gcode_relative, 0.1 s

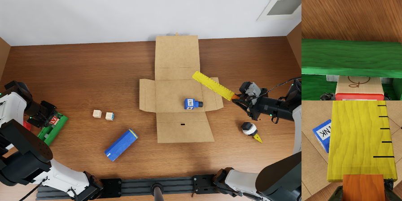R 300 -313 192, 52 59 -62, 76 -65 1, 20. L 286 453 60, -2 -1 -100, 89 -47 -1, 30. Camera 68 20 797, 37 -1 -93, -4 -100 -1

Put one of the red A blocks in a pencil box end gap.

T1 G91 G1 X0.0 Y0.0 Z0.0 A0.0 B0.0 C0.0 S15.7
T2 G91 G1 X0.5 Y0.2 Z-2.8 A0.0 B0.0 C0.0 S24.4
